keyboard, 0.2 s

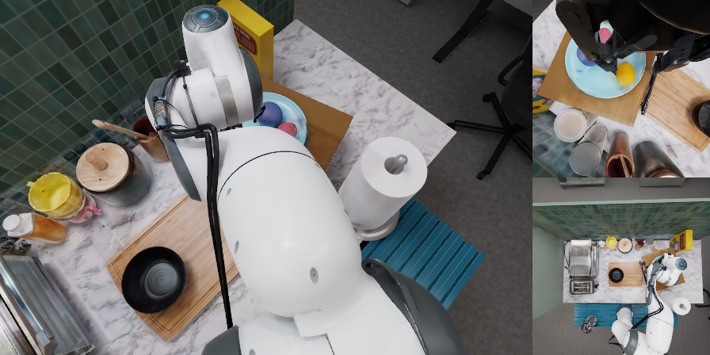R -90 725 376, 1 100 -1, -16 -1 -99, 83. Camera 938, -1 94 35, 100 1 0

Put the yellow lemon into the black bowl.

> d4 w4 q2 x1
